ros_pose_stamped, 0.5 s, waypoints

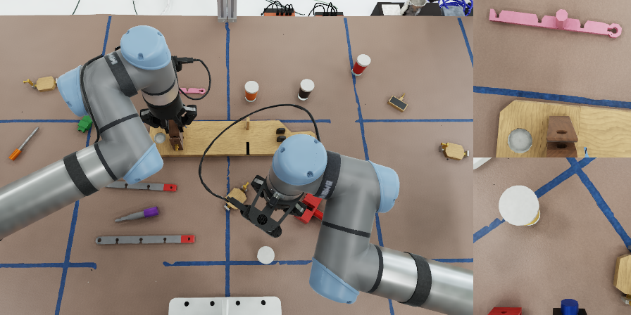R 331 -116 73, 0 0 -100, 58 81 0, 16. L 535 135 82, 0 1 -100, 9 -100 -1, 27. Camera 173 -11 813, 35 -2 -94, -2 -100 2
right_pose: {position: {x: 0.3313, y: -0.1159, z: 0.0729}, orientation: {x: -0.305, y: -0.952, z: -0.002, w: 0.003}}
right_gripper: {position: 0.0162}
left_pose: {position: {x: 0.5347, y: 0.1348, z: 0.0819}, orientation: {x: -0.999, y: -0.043, z: -0.001, w: 0.003}}
left_gripper: {position: 0.0273}

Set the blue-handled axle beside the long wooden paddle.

right_pose: {position: {x: 0.3308, y: -0.1122, z: 0.0722}, orientation: {x: -0.303, y: -0.953, z: -0.001, w: 0.002}}
right_gripper: {position: 0.0001}
left_pose: {position: {x: 0.5322, y: 0.1330, z: 0.0812}, orientation: {x: -1.000, y: -0.006, z: -0.002, w: 0.003}}
left_gripper: {position: 0.0000}
